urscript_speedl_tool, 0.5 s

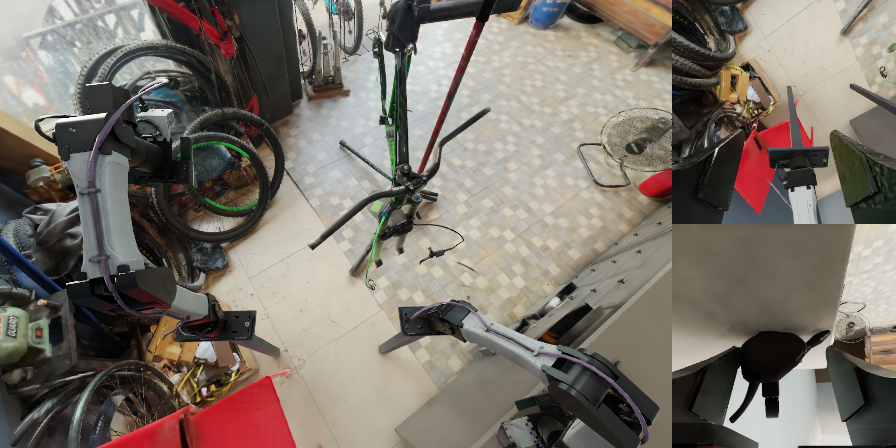R 626 981 -89, 39 90 18, -32 -5 95, 87. L -367 584 406, 1 89 46, 100 -1 0, 87. Camera 1908, 1 89 46, 100 -1 0

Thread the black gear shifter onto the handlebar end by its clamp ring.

speedl(in_tool([0.000, 0.000, 0.001, 0.00, -0.01, 0.00]), a=5) # right
rq_move(0) # right
speedl(in_tool([0.000, 0.000, 0.000, 0.00, 0.00, 0.00]), a=5) # left
rq_move(0) # left
